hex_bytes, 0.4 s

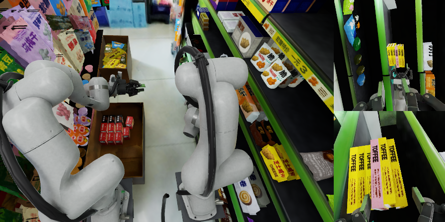R 336 827 684, 47 0 88, 0 -100 0, 78. L -106 814 707, 93 21 29, 20 -98 7, 36. Camera 1383, 5 84 55, 100 -6 0

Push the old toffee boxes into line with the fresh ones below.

9BF7F074080A8027FD27C80080080080080080096D
